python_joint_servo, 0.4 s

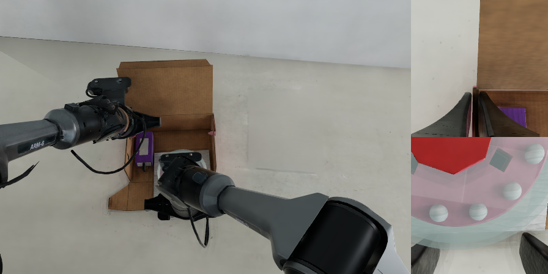R joints 57 122 -82 -8 49 54, 250 34 17, 12 -2 -99, 12 -99 3, 68. L joints -22 111 -62 40 23 -63, 424 196 65, 51 7 -86, 14 -99 0, 5. Camera 21 -21 713, 51 5 -86, 9 -100 0
right.servo_j([0.990, 2.134, -1.423, -0.134, 0.858, 0.940])
right.gripper.move(0.068)
left.servo_j([-0.383, 1.929, -1.077, 0.699, 0.398, -1.099])
left.gripper.move(0.005)

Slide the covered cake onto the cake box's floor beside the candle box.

right.servo_j([0.984, 2.129, -1.439, -0.130, 0.863, 0.929])
right.gripper.move(0.070)
left.servo_j([-0.385, 1.929, -1.075, 0.699, 0.397, -1.099])
left.gripper.move(0.000)
